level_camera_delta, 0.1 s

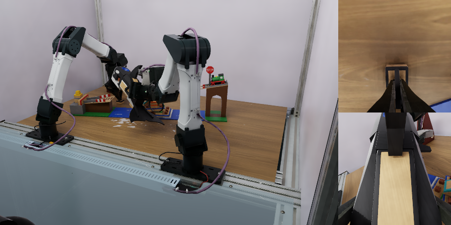R -151 350 1135, -65 18 74, 75 32 58, 63. L -265 468 1405, 12 97 22, 89 0 -45, 5. Camera 503, 0 37 93, 100 0 0

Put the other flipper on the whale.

R512475507491520536488 L500491499500500500495
